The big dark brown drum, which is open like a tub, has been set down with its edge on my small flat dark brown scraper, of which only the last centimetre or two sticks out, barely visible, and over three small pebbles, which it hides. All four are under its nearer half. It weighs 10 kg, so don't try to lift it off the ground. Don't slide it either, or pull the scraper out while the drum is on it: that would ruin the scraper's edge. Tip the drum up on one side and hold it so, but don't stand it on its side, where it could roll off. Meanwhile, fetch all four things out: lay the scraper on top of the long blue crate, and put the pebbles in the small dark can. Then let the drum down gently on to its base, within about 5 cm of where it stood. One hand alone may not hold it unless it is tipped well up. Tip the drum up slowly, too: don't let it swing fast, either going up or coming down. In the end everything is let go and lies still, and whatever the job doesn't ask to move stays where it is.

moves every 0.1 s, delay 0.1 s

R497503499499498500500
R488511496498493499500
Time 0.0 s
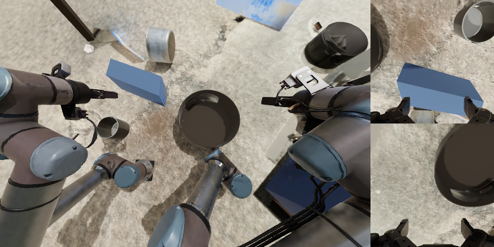C575 R586602302505587550400502507088 L407605315502589545400498509088

R475524492495486497500
R459540485493476495500
R444556477490467494500
R431570468488458493500
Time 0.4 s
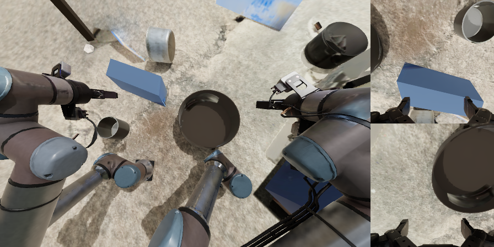C575 R580608299501589546400504493088 L407605315502589545400498509088

R422581458486450492500
R416589448486444492500
R435570457489455494500
R435573449489452494500
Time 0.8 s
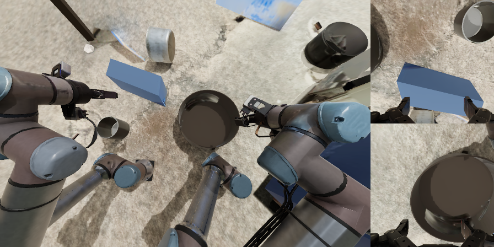C575 R563625291491593536409507459088 L407605315502589545400498509088

R437574443489450495500
R436580434489446495500
R438582428489443495500
R444578428490445496500
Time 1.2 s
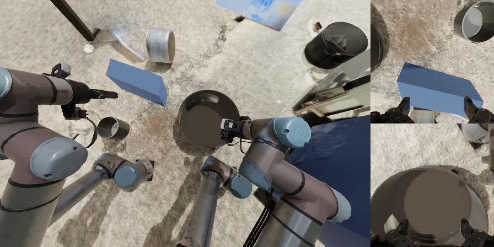C575 R546645276483597519439505421088 L407605315502589545400498509088

R454570432491450497500
R464558441492458498500
R475543455494469499500
R484528470496480500500
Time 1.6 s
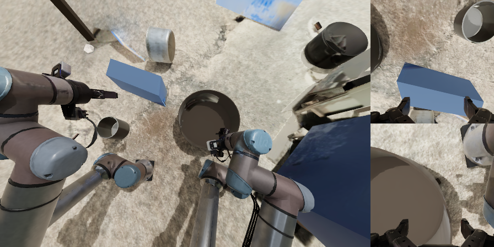C575 R535661261481598505474499403088 L407605315502589545400498509088

R491516483498488500500
R496508491499494500500
R498504496499497500500
R499502498
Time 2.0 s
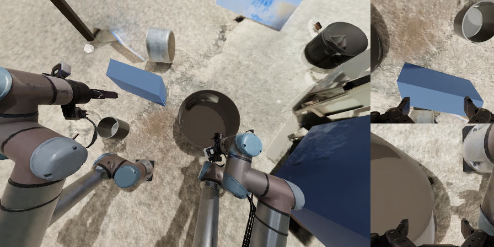C575 R533665257480598501484498401088 L407605315502589545400498509088

hold
hold
L502501500
L507504501499499498500
